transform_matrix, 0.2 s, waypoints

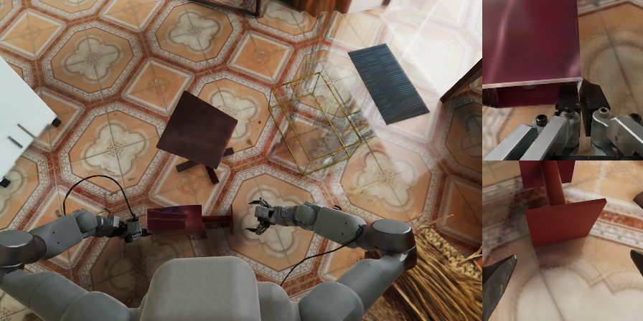R 393 -92 113, 19 72 -67, 98 -16 11, 101. L 334 299 107, 3 -61 -79, -100 -4 0, 4. Camera 40 -46 1511, 40 -2 -92, -3 -100 1
right matrix: 0.027 0.981 0.191 0.393 0.675 -0.159 0.721 -0.092 0.737 0.110 -0.666 0.113; gripper: 0.101
left matrix: 0.033 -0.999 0.027 0.334 -0.789 -0.043 -0.613 0.299 0.614 -0.001 -0.789 0.107; gripper: 0.004

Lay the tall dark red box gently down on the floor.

right matrix: 0.004 0.984 0.176 0.392 0.662 -0.135 0.738 -0.083 0.750 0.114 -0.652 0.104
left matrix: 0.034 -0.999 0.027 0.335 -0.786 -0.044 -0.617 0.299 0.618 0.000 -0.786 0.097; gripper: 0.000
